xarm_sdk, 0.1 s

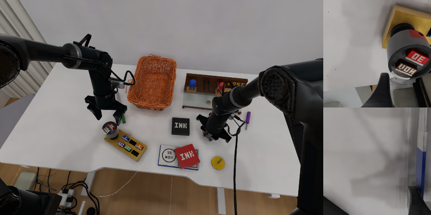R 316 -198 25, -1 0 -100, -62 -78 1, 22. L 292 188 138, -26 6 -96, -20 -98 0, 70. Camera -1 -35 681, 55 6 -83, 10 -99 0
right.set_servo_cartesian([316.0, -198.3, 25.1, 179.6, 0.7, -38.4])
right.set_gripper_position(187)
left.set_servo_cartesian([292.1, 188.3, 138.4, -179.8, 15.4, -11.5])
left.set_gripper_position(600)

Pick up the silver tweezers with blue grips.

right.set_servo_cartesian([321.3, -193.7, 12.3, 180.1, 0.3, -40.6])
right.set_gripper_position(167)
left.set_gripper_position(606)
